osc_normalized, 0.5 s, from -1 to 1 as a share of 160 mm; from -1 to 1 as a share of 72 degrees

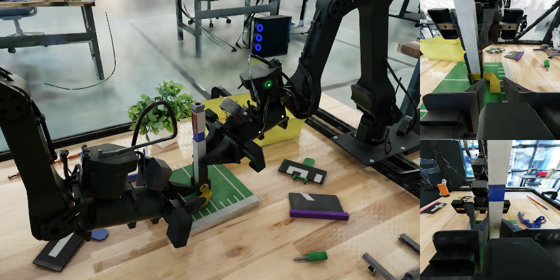R 43 -28 96, -8 96 -28, 100 8 0, 18. L 5 0 41, 7 -95 -30, -100 -8 1, 29. Camera -391 168 452, 75 -37 -55, -45 -89 0

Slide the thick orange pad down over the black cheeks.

[0.000, 0.000, 0.000, 0.000, 0.000, 0.000, 1.00, -0.002, 0.133, 0.022, 0.001, -0.001, 0.000, 0.25]
